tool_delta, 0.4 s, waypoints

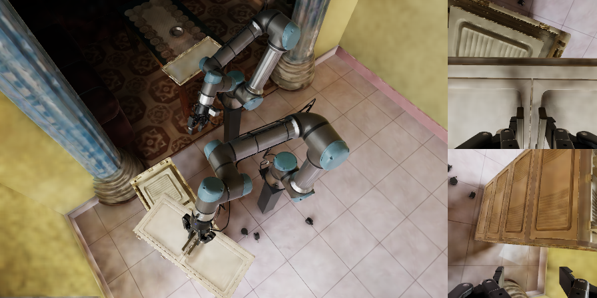R -149 1283 757, -34 79 -51, -57 -61 -56, 72. L -109 1131 196, -24 91 -35, 82 0 -57, 37. Camera 2162, 0 89 46, 100 0 0

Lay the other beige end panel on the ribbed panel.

R500500500500500500501 L590353536514500530463
